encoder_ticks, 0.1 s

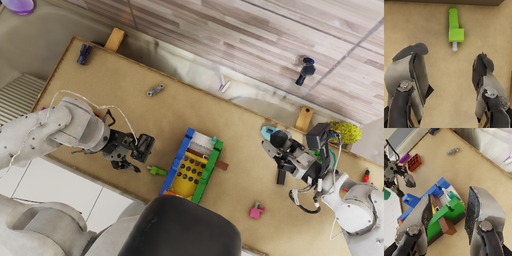R joints -104 31 106 -118 47 -33 14, 400 -112 227, 31 92 -24, 75 -39 -54, 35. L joints 124 -6 -131 -136 0 -46 -54, 237 180 84, -2 -63 -77, -100 -4 6, 44. Camera 189 1 1060, 19 8 -98, 40 -91 0
865,2397,3252,706,2586,1669,2213,35,3461,1978,560,497,2046,1521,1437,44

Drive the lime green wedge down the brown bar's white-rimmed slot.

859,2402,3260,717,2614,1663,2227,36,3465,2012,572,507,2037,1528,1452,45
